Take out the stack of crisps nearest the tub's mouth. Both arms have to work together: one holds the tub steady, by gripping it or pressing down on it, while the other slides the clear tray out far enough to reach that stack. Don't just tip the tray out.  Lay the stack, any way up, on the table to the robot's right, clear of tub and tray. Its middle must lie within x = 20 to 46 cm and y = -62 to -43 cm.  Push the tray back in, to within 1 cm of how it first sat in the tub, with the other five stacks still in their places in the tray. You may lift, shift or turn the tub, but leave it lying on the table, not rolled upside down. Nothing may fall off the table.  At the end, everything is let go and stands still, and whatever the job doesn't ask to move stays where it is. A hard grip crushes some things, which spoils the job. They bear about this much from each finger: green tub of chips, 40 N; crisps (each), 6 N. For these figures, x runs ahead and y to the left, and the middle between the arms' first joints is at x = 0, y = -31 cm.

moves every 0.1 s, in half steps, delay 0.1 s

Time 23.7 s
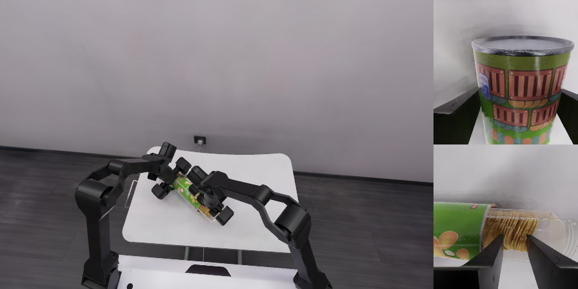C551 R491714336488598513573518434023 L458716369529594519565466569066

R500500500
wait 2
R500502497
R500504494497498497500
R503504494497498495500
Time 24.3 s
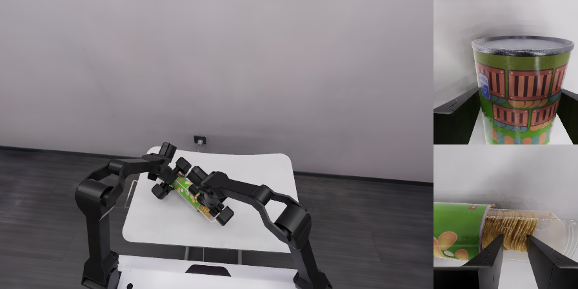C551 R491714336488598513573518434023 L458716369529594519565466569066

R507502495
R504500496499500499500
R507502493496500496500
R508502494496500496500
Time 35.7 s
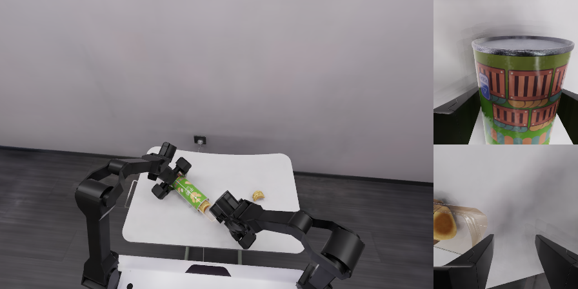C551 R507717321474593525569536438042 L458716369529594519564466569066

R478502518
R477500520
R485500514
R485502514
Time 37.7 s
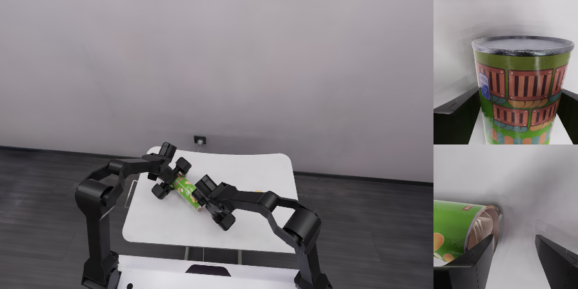C551 R490719336474593525570536438042 L458716369529594519564466569066

R504500496 L500496500500500500521
R508500491 L499496499500500500514
R509496490 L499494499
R511482488 L494474495
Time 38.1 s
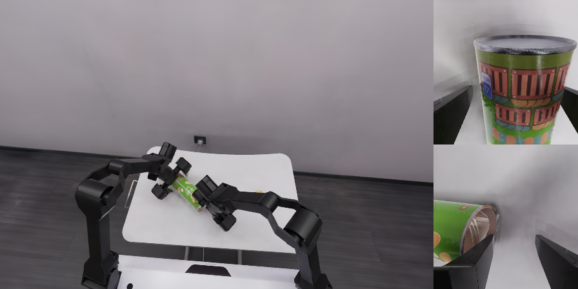C551 R491719335474593525570536438042 L458716368528594519565467569087

R512468489 L488458489
R512456487 L484442485
R515448486 L483436482
R515450486 L485440481
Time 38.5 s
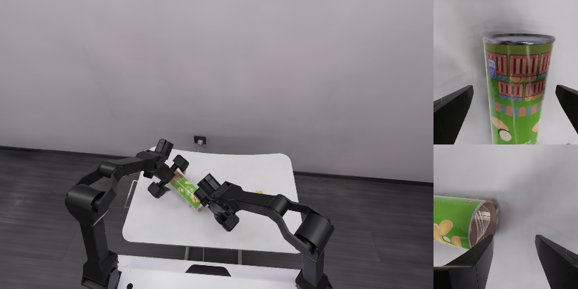C551 R494711333474593525570536438042 L456708366528594519564467569087

R512456489 L486444485
R507476493 L492468490
R501492499 L497486497
hold
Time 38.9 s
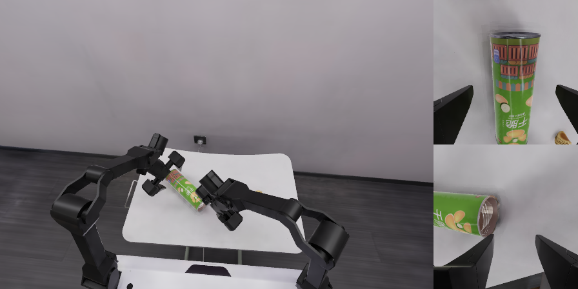C551 R495704332474593525570536438042 L454700364529594519564467569087

hold
hold
hold
hold
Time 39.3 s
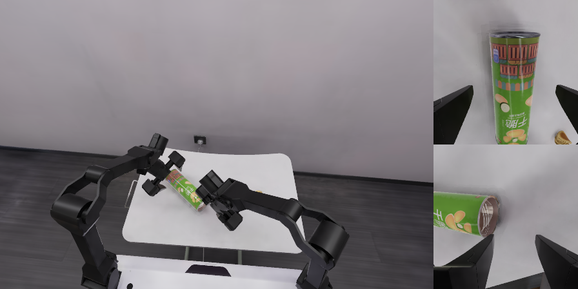C551 R495704332474593525570536438042 L454700364529594519564467569087

hold
hold
hold
hold
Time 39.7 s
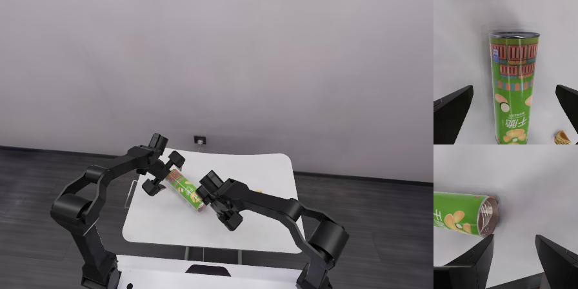C551 R495704332474593525570536438042 L454699364529594519564467569087

hold
hold
hold
hold
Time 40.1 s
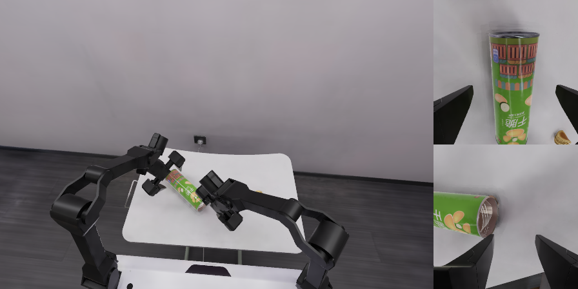C551 R495705332474593525570536438042 L454699364529594519564466569087

done
